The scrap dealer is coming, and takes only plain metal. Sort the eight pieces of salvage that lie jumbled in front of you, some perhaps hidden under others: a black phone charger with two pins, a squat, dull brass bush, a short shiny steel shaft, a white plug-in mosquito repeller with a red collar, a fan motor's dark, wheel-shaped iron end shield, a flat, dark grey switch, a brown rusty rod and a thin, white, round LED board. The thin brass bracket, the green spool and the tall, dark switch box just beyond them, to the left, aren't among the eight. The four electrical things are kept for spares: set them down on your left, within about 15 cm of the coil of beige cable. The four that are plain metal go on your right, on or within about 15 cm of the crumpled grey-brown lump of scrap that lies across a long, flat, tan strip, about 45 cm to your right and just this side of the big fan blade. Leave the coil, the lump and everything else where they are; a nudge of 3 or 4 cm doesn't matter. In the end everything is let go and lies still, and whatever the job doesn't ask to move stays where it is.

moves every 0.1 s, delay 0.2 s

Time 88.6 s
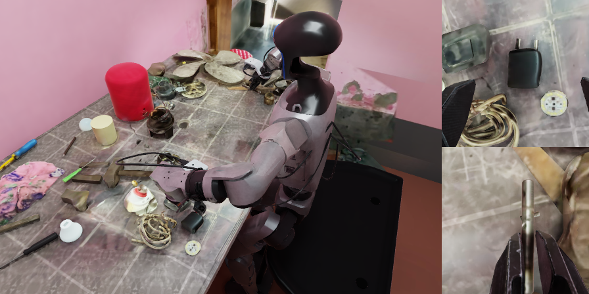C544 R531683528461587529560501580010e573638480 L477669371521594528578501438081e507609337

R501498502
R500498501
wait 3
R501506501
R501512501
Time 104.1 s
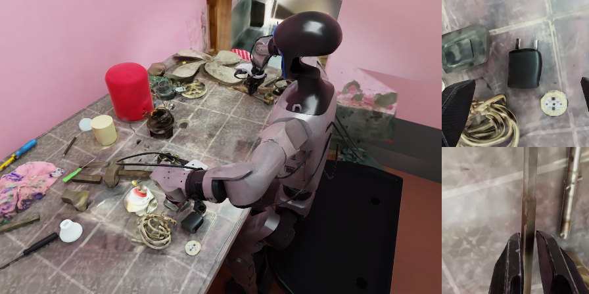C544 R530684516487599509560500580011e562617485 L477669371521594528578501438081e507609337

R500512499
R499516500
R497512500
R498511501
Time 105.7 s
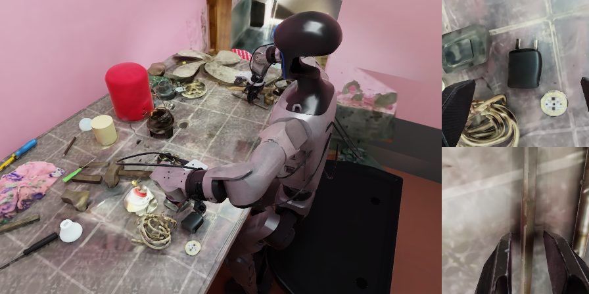C544 R530692516487599509561501580023e560621485 L477669371521594528578501438081e507609337

R501457497499500500538
R498449495499499501538
R498455493498499501540
R500465494498499500527
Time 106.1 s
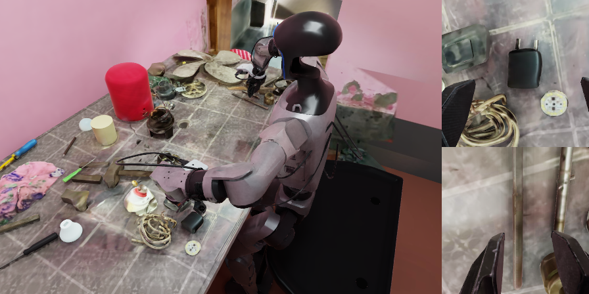C544 R530679517487599511561499579055e563616485 L477669371521594528578501438081e507609337

R501481495498500499515
R500492497499499499505
R501498498
R499499499
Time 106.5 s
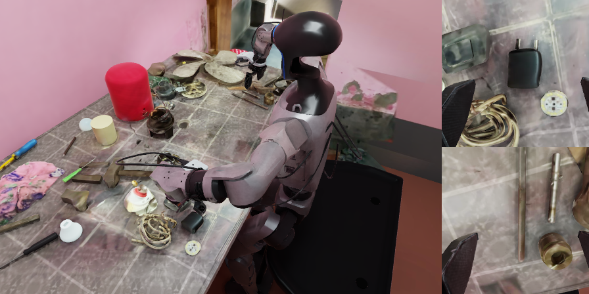C544 R531671516487599509561500579081e564610485 L477669371521594528578501438081e507609337

R498498499
R498498499
R498499499
R499499500
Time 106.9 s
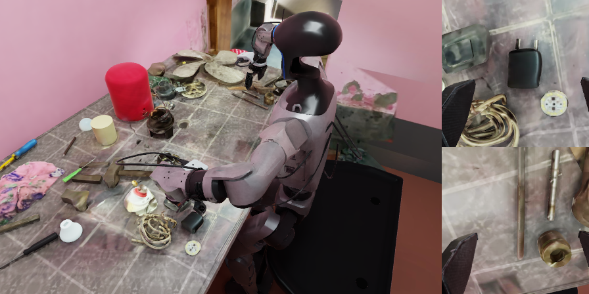C544 R531671516488599509561500579081e564610485 L477669371521594528578501438081e507609337

hold
hold
hold
hold
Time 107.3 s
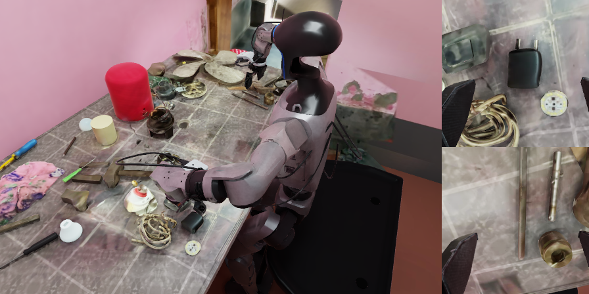C544 R530671516487599509561501579081e564610485 L477669371521594528578501438081e507609337

hold
hold
hold
hold
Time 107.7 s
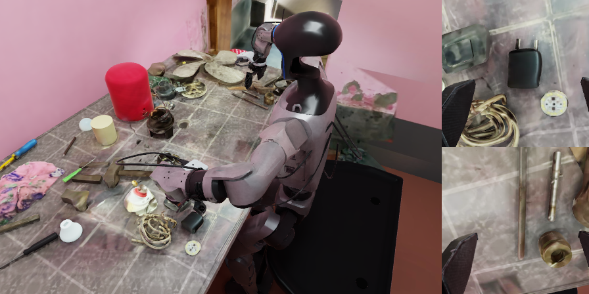C544 R530671516487599509561500580081e564610485 L477669371521594528578501438081e507609337

hold
hold
hold
hold
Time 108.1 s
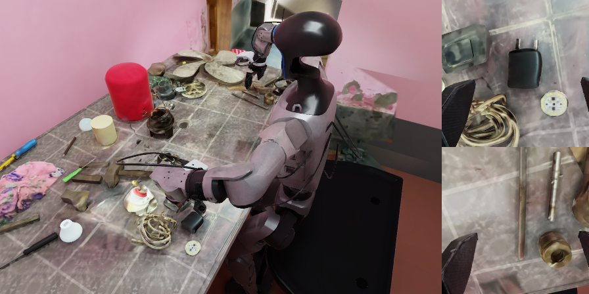C544 R530671516487599509561500580081e564610485 L477669371521594528578501438081e507609337

done
